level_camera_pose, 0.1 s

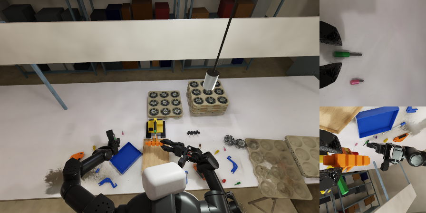R 11 1008 502, -88 22 43, -2 -91 42, 28. L -394 1223 643, -24 71 66, 94 1 33, 35. Camera 1258, 0 77 64, 100 0 0
R503752376412522543498409542028 L402806411476571566594501533035

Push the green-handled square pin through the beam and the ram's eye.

R503752376412522543498409542000 L402806410476571567595501532035
